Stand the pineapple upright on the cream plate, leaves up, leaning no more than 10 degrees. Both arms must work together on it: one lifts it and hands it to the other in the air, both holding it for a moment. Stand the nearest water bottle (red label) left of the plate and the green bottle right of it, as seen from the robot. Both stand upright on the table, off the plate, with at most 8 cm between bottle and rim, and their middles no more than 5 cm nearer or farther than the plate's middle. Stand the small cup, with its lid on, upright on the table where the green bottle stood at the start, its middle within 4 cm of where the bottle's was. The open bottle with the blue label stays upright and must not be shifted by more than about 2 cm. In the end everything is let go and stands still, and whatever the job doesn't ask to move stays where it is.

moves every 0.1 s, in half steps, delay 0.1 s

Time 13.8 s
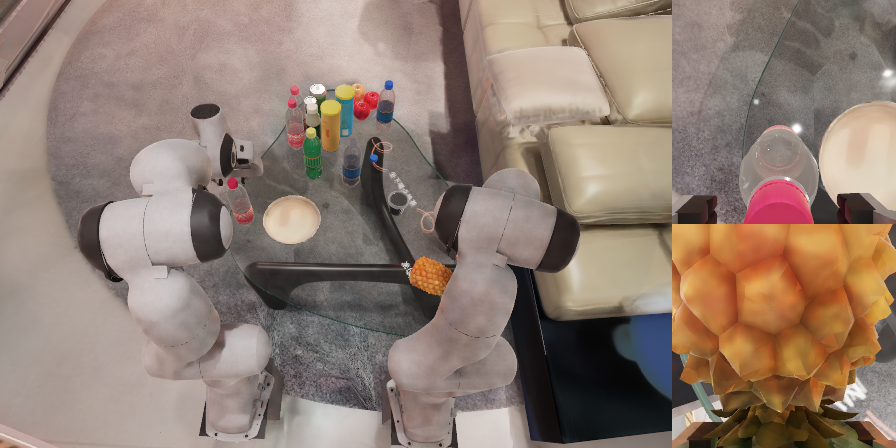C559 R593784360474587457545550574054e567639332 L421742429500600501599500511058e431633325

L500508494
L499506496
hold
hold
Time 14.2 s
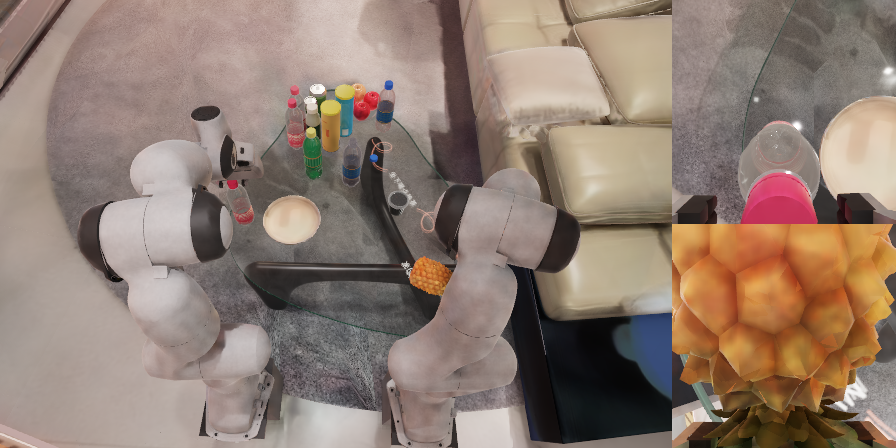C559 R593784360474587457545550574054e567638331 L421744427500600500599500511058e431633325

R498466500 L500470502500500500520
R496432501 L500438502500500500520
R469406515495506497490 L513408497502502500513
R441392531489516493490 L527386490506504500500
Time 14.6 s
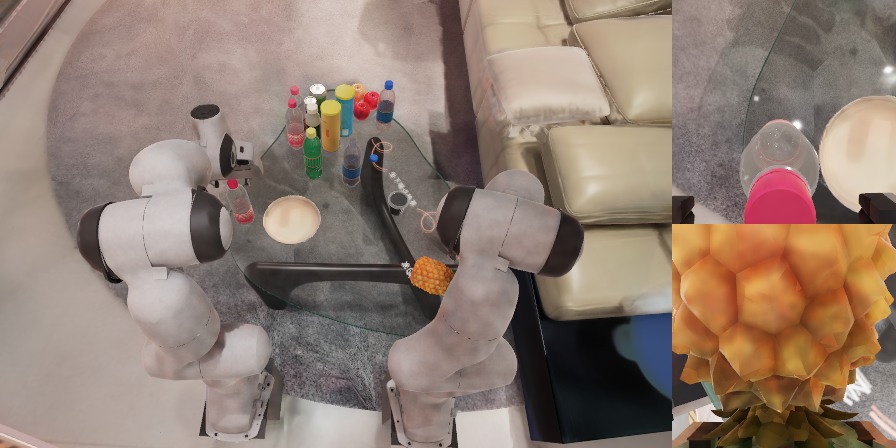C559 R593779360472586456545552573054e567636327 L421739428500600500599500510080e432632322

R416412541484520490490 L544402482515510499500
R408438545481522487490 L556424475521514499500
R408462547479522485490 L564450466523518498500
R435482537483518487490 L551474469519514499500
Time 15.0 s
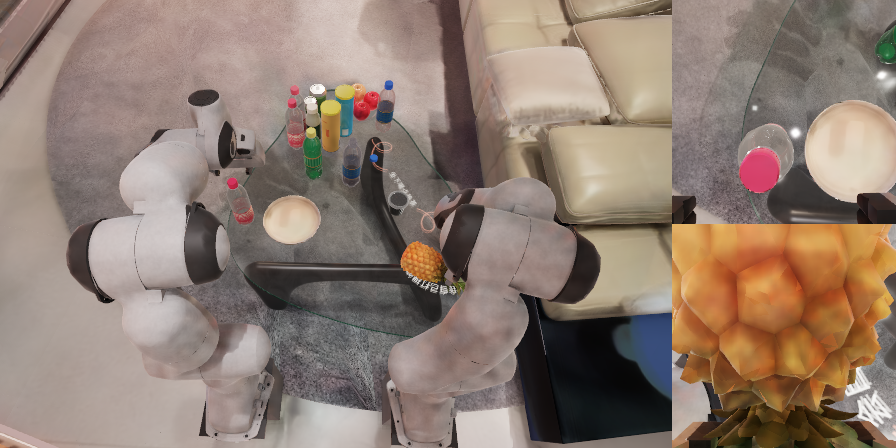C559 R580767365470583454553555564054e565632317 L427726426500600507600499504078e433630313

R435486539482518489490 L555482468521514497500
R432486543480522489490 L562484468524514496500
R424484549478524488490 L570482466528518495500
R437492544482518489490 L559484469522514493500
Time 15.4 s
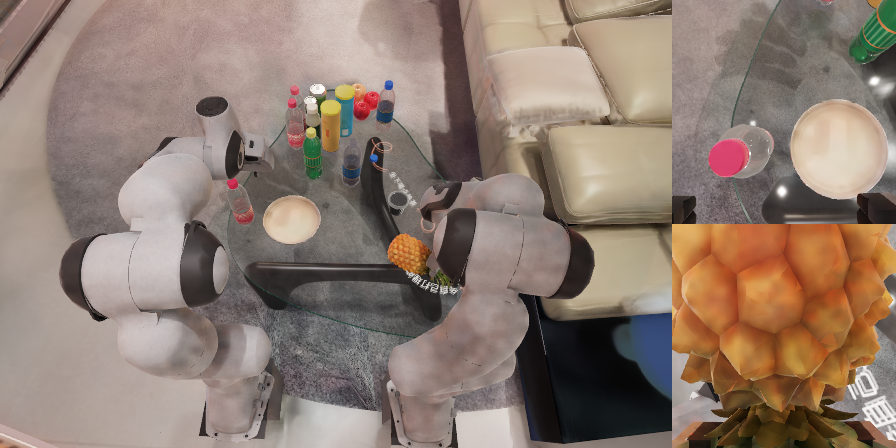C559 R569764369468581450561558554054e563632318 L434725423501599516600500496078e434629305

R435494546480518489490 L562482466522514493500
R431494547478520488490 L562480466525514492500
R421492553476524488490 L571478464529516493500
R435496546482518489490 L559480469522512493500
